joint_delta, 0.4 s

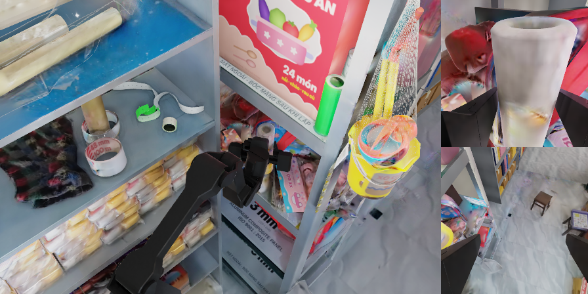R joints -1 82 107 -67 1 1, 357 -315 622, 74 -3 -68, -5 -100 -1, 86. L joints -11 158 80 66 -21 -8, 598 249 189, 96 17 -20, 19 -98 6, 49. Camera -193 -1 1209, 55 28 -79, 45 -89 0

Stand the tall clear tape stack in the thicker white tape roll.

L491324273587517510489
